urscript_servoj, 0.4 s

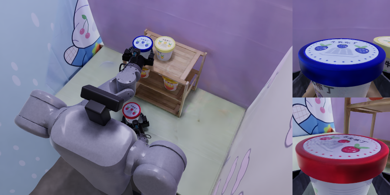R joints -107 -81 55 -84 -3 -17 2, 339 93 41, 76 63 -14, 64 -77 0, 75. L joints 74 -73 -54 -116 -33 31 61, 534 118 323, 97 20 -14, 20 -98 1, 81. Camera -184 -242 1107, 51 24 -83, 43 -90 0
servoj([-1.8653, -1.4071, 0.9626, -1.4671, -0.0464, -0.2961, 0.0430]) # right
rq_move(25) # right
servoj([1.2973, -1.2765, -0.9357, -2.0303, -0.5838, 0.5400, 1.0642]) # left
rq_move(4) # left

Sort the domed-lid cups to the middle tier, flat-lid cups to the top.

servoj([-1.9176, -1.3381, 0.9982, -1.7051, -0.0056, -0.1454, 0.0765]) # right
rq_move(37) # right
servoj([1.3512, -1.2622, -0.9081, -2.1041, -0.5700, 0.5484, 1.0988]) # left
rq_move(0) # left
